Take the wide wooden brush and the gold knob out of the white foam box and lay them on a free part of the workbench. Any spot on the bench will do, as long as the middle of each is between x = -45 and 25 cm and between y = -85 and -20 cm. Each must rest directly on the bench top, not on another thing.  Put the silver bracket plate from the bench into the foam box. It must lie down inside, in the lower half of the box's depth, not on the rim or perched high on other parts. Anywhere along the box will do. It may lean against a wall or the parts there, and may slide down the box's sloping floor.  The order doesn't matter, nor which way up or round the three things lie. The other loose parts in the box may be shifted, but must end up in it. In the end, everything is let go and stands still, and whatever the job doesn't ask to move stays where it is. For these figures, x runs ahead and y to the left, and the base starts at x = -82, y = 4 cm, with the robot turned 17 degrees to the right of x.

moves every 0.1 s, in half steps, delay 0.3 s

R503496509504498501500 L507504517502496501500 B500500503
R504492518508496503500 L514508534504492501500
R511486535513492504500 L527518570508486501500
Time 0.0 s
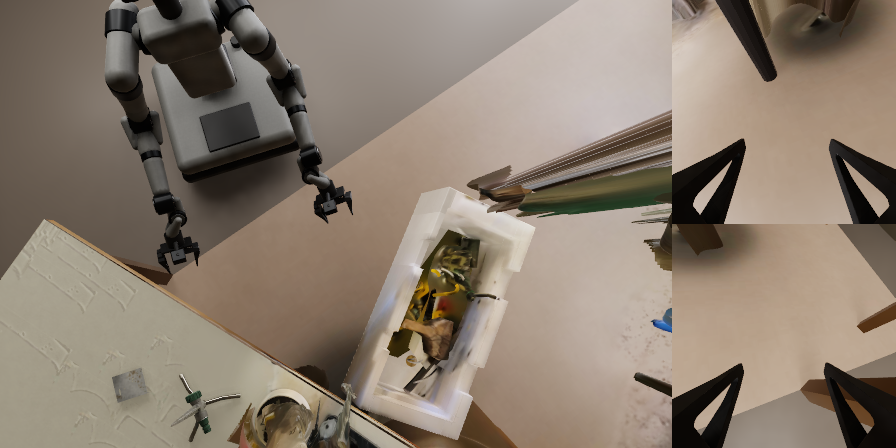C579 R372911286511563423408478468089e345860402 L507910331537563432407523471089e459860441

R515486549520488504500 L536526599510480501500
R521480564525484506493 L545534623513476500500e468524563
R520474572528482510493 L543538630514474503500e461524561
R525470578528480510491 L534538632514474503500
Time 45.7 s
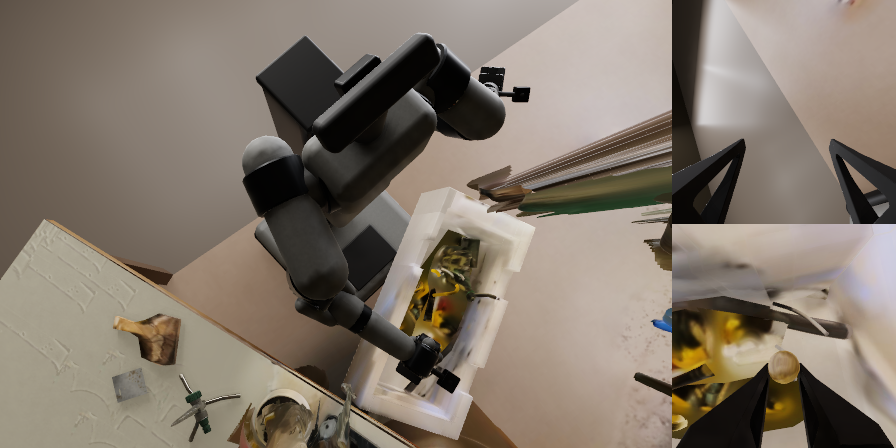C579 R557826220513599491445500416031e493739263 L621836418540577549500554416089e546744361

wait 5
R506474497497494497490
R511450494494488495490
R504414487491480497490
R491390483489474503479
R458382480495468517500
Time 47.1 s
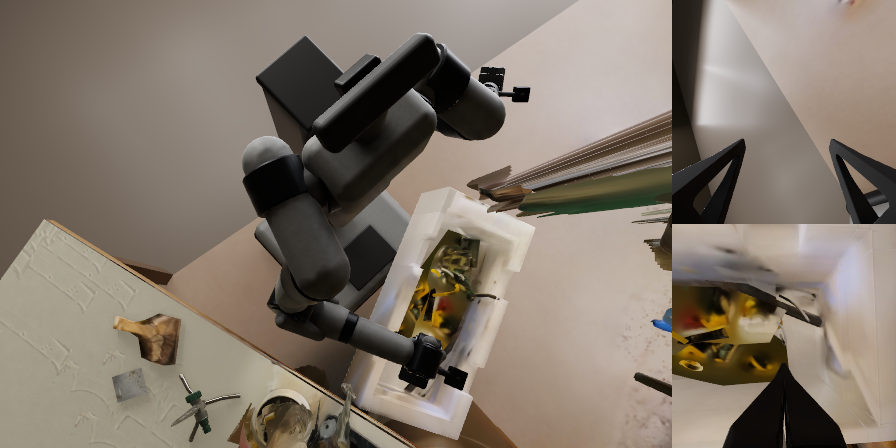C579 R552803220509599492465496406000e482736255 L621836418540577549500554416089e546744361

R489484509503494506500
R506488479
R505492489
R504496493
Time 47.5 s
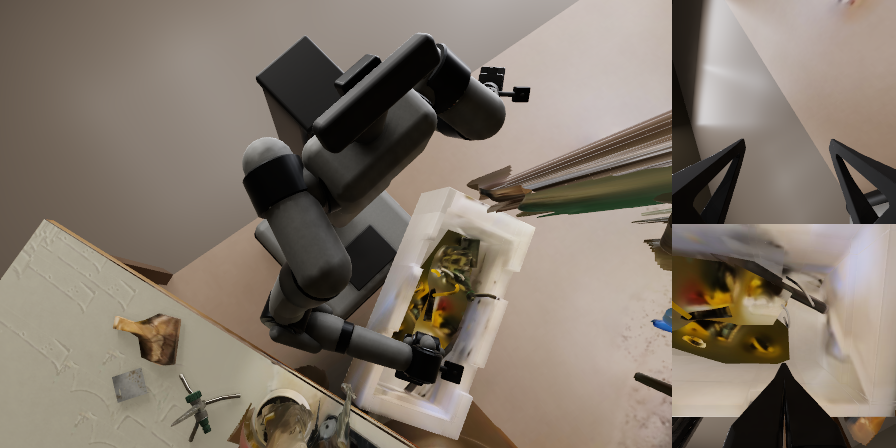C579 R549802223505600495469497405000e480732250 L621836418540577549500554416089e546743361

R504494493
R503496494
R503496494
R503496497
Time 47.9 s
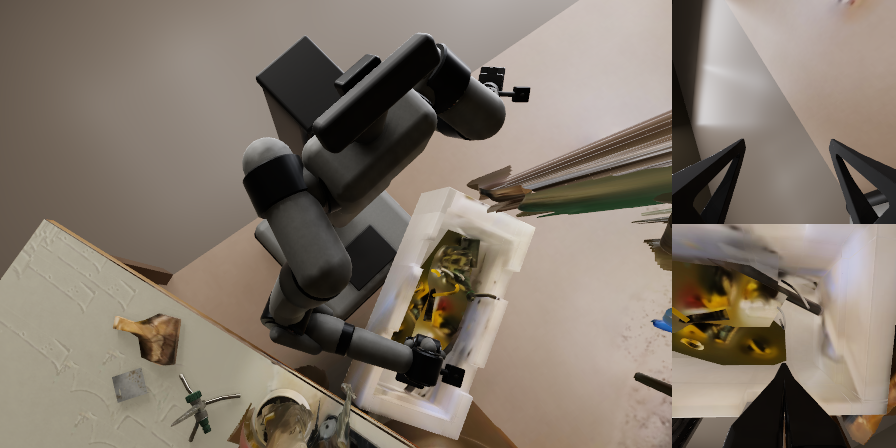C579 R549801221505600494468496405000e480732250 L621836418540577549500554416089e546743361

R501498499
hold
hold
hold
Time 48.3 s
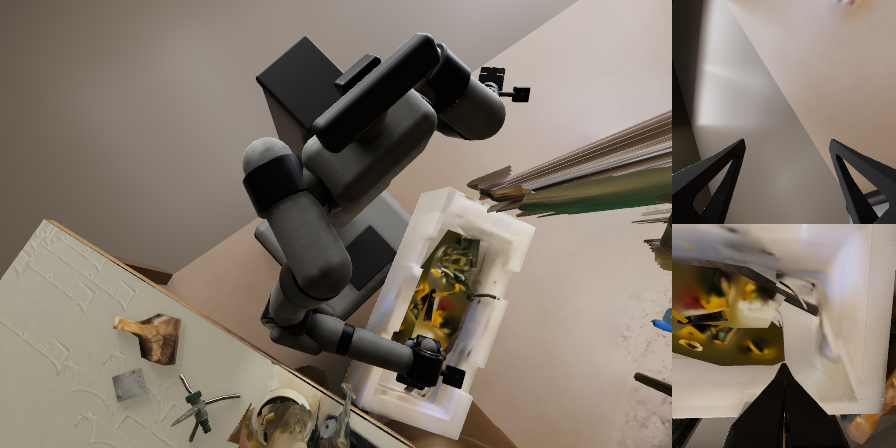C579 R550801221505600493468495405000e480732249 L621836418540577549500554416089e546743361

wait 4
R504504496501506496500
R511510491503510494500
R519522485504520490500
R522536488508528488500
R528540485508534486500
R532540486508536486500
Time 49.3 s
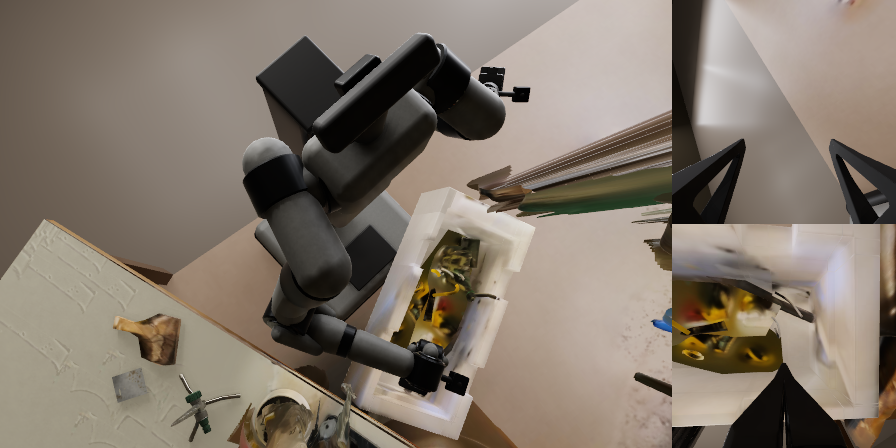C579 R553801218510599492463496407000e482733250 L621836418540577549500554416089e546743361

R531542485507536484500e551524548
R531542485507536484500e552518547
R530544495511534483500
R527544498511532483500
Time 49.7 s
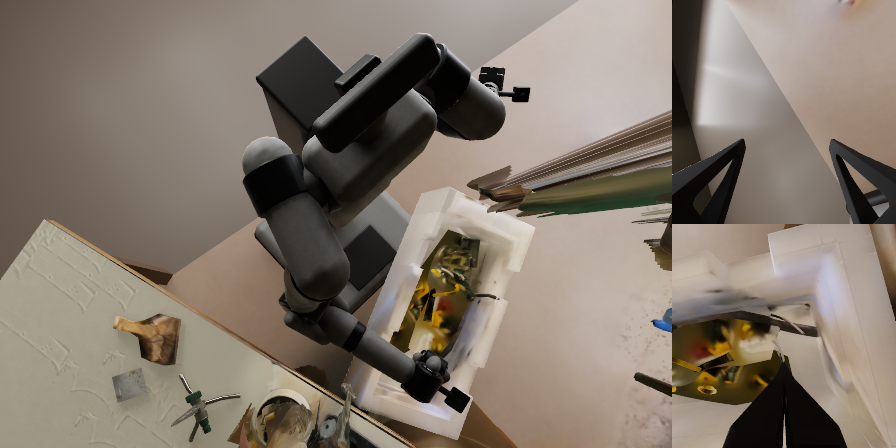C579 R559808212519598493442505419000e489737257 L621836418540577549500554416089e546743361

R518542492507528487500
R514544494507524490500
R514542494507524490500e543494516
R510540490505524489500e543492513
